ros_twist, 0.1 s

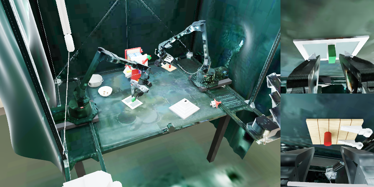R 300 -320 59, 14 -48 -87, 96 30 -1, 44. L 17 101 36, -18 47 -86, -94 -35 0, 33. Camera -1021 484 936, 73 -30 -62, -38 -93 0

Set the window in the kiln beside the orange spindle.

right_twist: {linear: {x: 0.000, y: 0.000, z: 0.000}, angular: {x: 0.00, y: 0.00, z: 0.00}}
right_gripper: {position: 0.045}
left_twist: {linear: {x: -0.006, y: 0.011, z: -0.018}, angular: {x: 0.00, y: 0.00, z: 0.00}}
left_gripper: {position: 0.033}
